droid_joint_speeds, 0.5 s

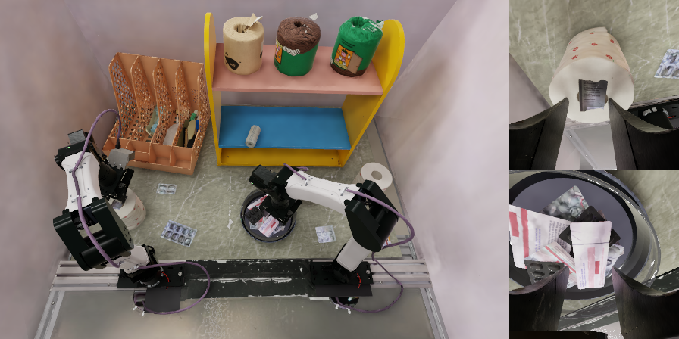R joints 49 96 62 -57 10 88, 178 -90 49, 13 -12 -98, -63 -78 2, 54. L joints 27 83 68 -67 7 45, 217 423 130, 18 -5 -98, -29 -96 -1, 49. Camera -175 24 944, 52 -5 -85, -2 -100 4

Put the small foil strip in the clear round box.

[-0.06, -0.27, 0.12, -0.31, 0.10, -0.25, 0.40, 0.01, 0.01, 0.02, -0.01, 0.00, 0.00, 0.47]
